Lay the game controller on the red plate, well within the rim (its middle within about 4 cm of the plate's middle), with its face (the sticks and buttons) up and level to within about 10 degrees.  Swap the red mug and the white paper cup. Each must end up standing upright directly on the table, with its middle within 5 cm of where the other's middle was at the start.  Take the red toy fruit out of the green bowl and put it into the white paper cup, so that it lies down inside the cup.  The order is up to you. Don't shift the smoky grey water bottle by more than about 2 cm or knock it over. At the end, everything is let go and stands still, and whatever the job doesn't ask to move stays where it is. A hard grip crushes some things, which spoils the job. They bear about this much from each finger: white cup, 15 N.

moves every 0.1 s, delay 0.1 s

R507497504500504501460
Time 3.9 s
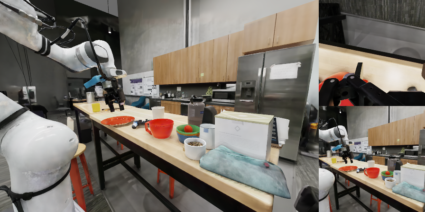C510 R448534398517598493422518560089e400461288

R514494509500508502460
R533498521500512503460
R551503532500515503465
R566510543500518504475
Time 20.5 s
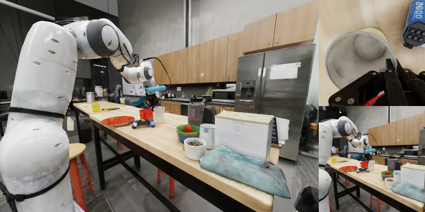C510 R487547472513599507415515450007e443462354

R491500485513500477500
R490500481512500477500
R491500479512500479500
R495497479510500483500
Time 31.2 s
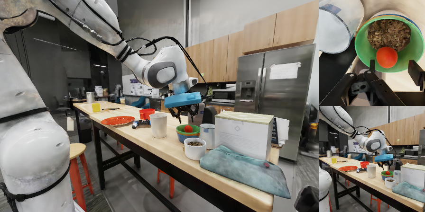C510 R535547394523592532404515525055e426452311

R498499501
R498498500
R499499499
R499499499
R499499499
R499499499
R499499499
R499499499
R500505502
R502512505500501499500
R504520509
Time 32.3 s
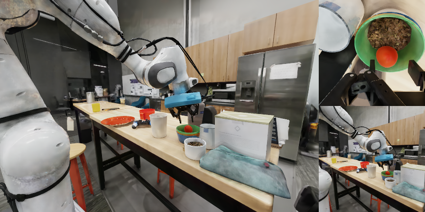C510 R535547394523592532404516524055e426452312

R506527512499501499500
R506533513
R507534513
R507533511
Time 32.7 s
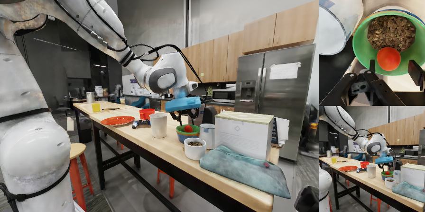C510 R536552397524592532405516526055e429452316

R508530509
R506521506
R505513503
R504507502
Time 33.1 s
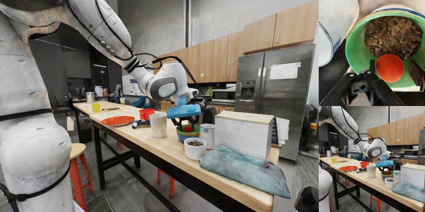C510 R537559399524592531405516526055e433452321

R503503502
R503502502499500500460
R503502501499500500460
R503502501499500500460
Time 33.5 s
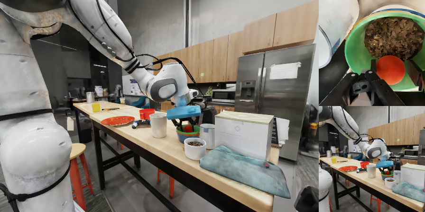C510 R538560400524592531405517526048e434452322

R502503500499500500460
R501503500499500500460
R501503500499500500460
R500503499
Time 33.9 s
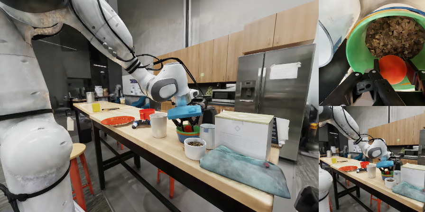C510 R538560400524592531405517526044e434452322

R500503499
R500503499
R500503499
R498495497
R496487494
R492473490
R488460486
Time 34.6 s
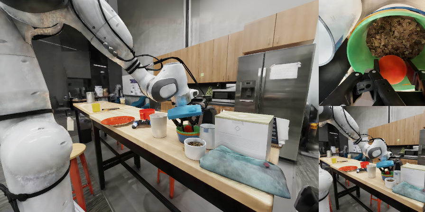C510 R538560400525592530405518525044e434452322

R485455484
R484455484
R484466487
R486477490
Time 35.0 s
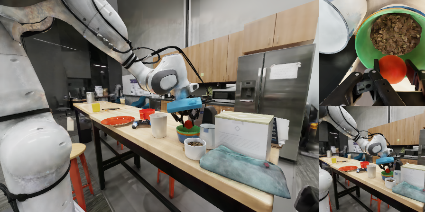C510 R538551398525592530405518525044e431452317

R488485493
R489490493
R489491494
R490491493
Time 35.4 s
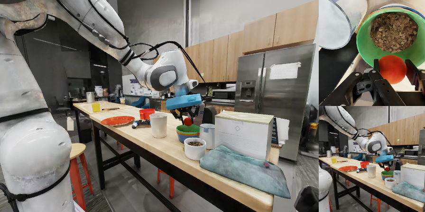C510 R537549397525592530405518525044e429452315

R491491494
R492493495
R494496497
R496500498
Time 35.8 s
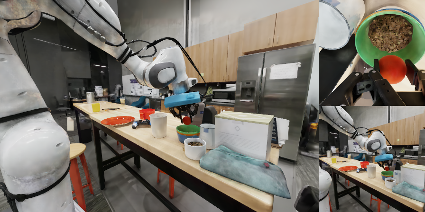C510 R535546396525592530405517526044e426452313

R499502500
R501503501
R502502501
R503501502
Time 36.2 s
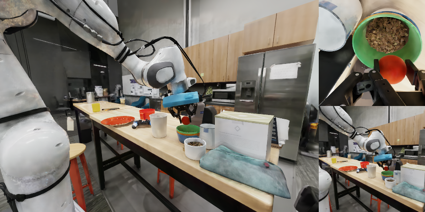C510 R534546395524592530405517526044e425452312

R503501502
R503501502
R503501502
R503501502
R503501502
R501488501498504502490
R499475501496508505490
R480457500492516510490
R462442499490522515490
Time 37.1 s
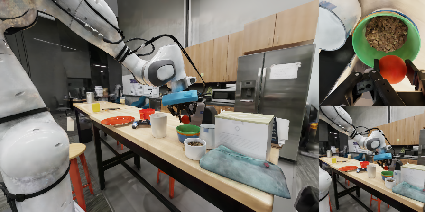C510 R533544395523593527406515530044e425452312

R441445506488528518490
R427452512487531519490
R427475527487528517490
R433494540488524514490
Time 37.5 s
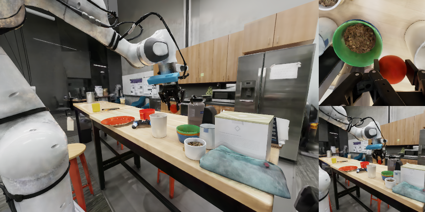C510 R516530398511599511415504553044e420452312

R451507540491517511490
R465512537494512509490
R481509525497507508490
R491503514499504506490
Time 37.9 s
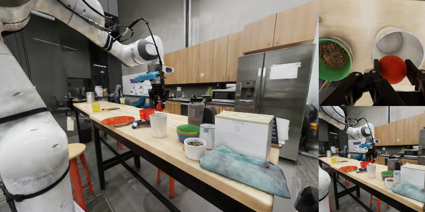C510 R501531408505600500425504566044e420451317

R495498507500502505490
R495495504501501504490
R494495503501501504490
R494495503501501504490
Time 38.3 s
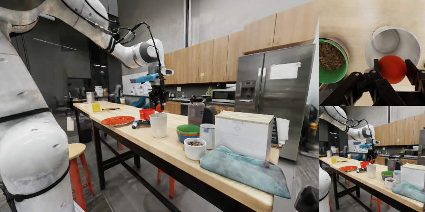C510 R501533410503600499427503568044e422451319

R495496502501500503490
R497498502
hold
hold
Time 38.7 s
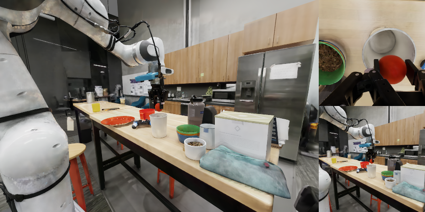C510 R499531411501600500427501569044e422451319

hold
hold
hold
hold
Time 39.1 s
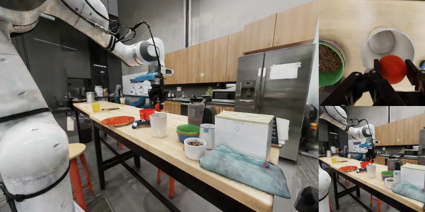C510 R499532411500600500427500569044e423451319

hold
R501508499
R500517500
R500527500
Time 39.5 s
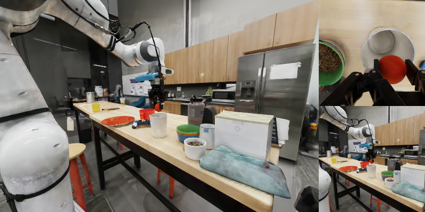C510 R499532411500600499427500568044e423451319

R499534500
R500538501
R500539501
R500536500
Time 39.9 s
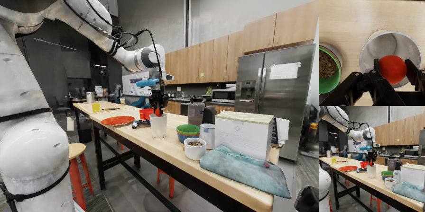C510 R499540411499600498427500568044e424451321

R500533500
R499523500
R499514500
R499507500
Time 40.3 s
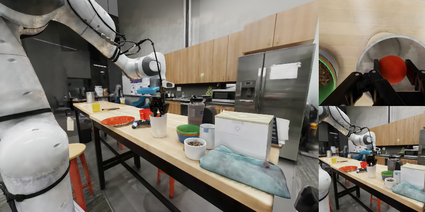C510 R499548411498600498427500568044e426451323

R500504500
R500503500
R499503499
R498501498501500499514
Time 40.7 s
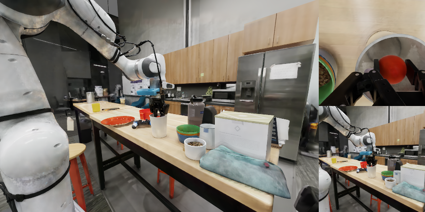C510 R499550412499600499427500568044e426451323

R498499498501500499507
R498498498501500500507
R498498498
R499499499
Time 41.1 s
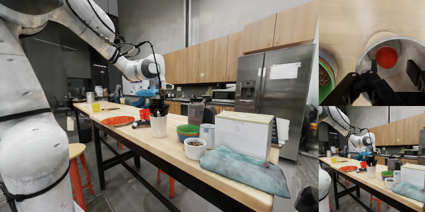C510 R499550411500600500427500568050e425451322

hold
hold
hold
hold
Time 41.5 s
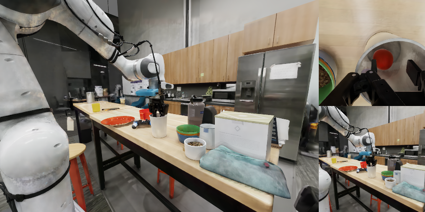C510 R499550411500600500427500568050e425451322

hold
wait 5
R501489500
R501477500
R500460501499503500500
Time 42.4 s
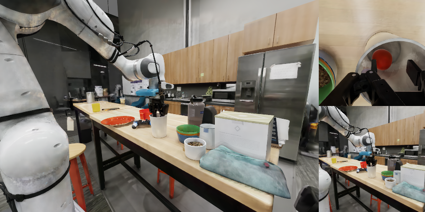C510 R499549411500600501427500568050e424451321

R498445501499505500500
R476449515499514500500
R455459529499521500500
R440481545498530501523
